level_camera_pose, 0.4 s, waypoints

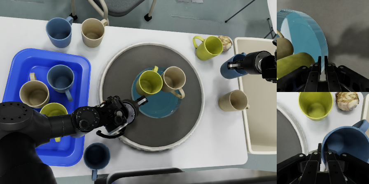R 551 716 288, 2 96 26, 99 -6 14, 7. L 191 810 137, 42 85 33, -71 53 -46, 9. Camera 874, 24 95 22, 97 -24 0
R638679322502596526599494514007 L548702284542585533429553454009

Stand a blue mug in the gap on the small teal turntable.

R631673317492597523579492561000 L552702279546584529440553441007
